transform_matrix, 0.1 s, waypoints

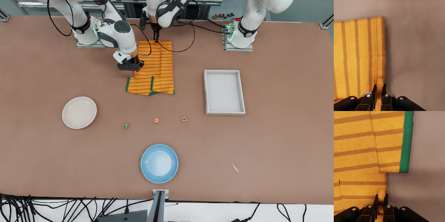R 249 -181 16, -1 -1 -100, -3 -100 1, 12. L 25 -49 37, -1 -3 -100, -100 7 0, 12. Camera 838 24 930, -32 0 -95, -2 100 1
right matrix: 1.000 -0.028 -0.012 0.249 -0.028 -1.000 -0.007 -0.181 -0.012 0.007 -1.000 0.016; gripper: 0.012
left matrix: -0.065 -0.998 -0.006 0.025 -0.997 0.065 -0.027 -0.049 0.027 0.004 -1.000 0.037; gripper: 0.012

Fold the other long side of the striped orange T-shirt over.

right matrix: 1.000 -0.012 -0.004 0.263 -0.012 -1.000 -0.006 -0.195 -0.003 0.006 -1.000 0.022; gripper: 0.000
left matrix: -0.022 -1.000 0.000 0.034 -1.000 0.022 -0.001 -0.072 0.001 0.000 -1.000 0.024; gripper: 0.000
